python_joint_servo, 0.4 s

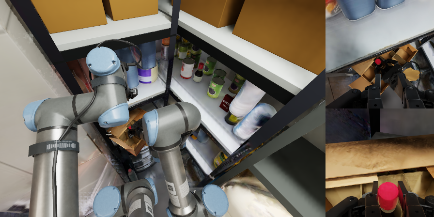R joints 112 -49 131 -229 -67 -15, 458 214 136, 57 66 -50, 76 -66 0, 29. L joints -76 -57 -106 -81 88 5, 372 172 531, 44 6 -90, 13 -99 0, 26. Camera -70 18 998, 64 -4 -77, -2 -100 3
right.servo_j([1.960, -0.859, 2.287, -4.002, -1.166, -0.257])
right.gripper.move(0.029)
left.servo_j([-1.335, -0.993, -1.849, -1.412, 1.534, 0.080])
left.gripper.move(0.026)

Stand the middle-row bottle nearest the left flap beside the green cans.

right.servo_j([1.965, -0.949, 2.297, -3.923, -1.170, -0.254])
right.gripper.move(0.000)
